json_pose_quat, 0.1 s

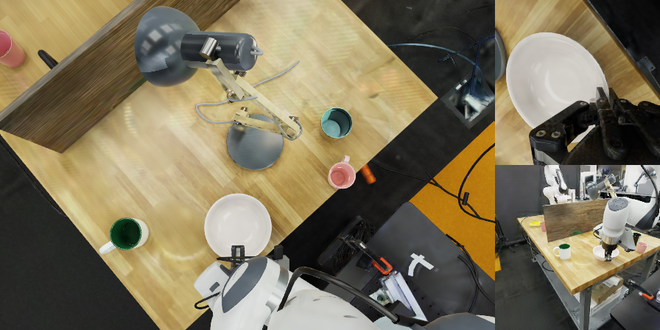R 380 104 52, 26 -27 -93, -66 66 -37, 8. Camera 418 37 1064, 10 -10 -99, -71 -71 0
{"arm": {"position": [0.380, 0.104, 0.052], "rotation": [0.069, -0.376, 0.907, -0.175], "gripper": 0.008}}

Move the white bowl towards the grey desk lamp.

{"arm": {"position": [0.382, 0.106, 0.042], "rotation": [0.069, -0.376, 0.908, -0.174], "gripper": 0.004}}
